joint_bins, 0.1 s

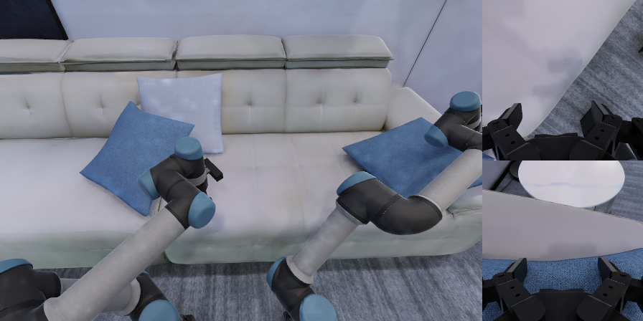R joints -238 -49 34 -115 -103 13, 537 -964 233, 14 -65 -75, -97 -23 2, 85. L joints -224 -115 106 -85 -87 8, 334 131 135, 8 0 -100, -79 -61 -6, 85. Camera -200 0 850, 73 -2 -69, -3 -100 0

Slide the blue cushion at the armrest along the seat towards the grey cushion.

128 128 127 132 128 130 255 127 130 126 127 128 128 255
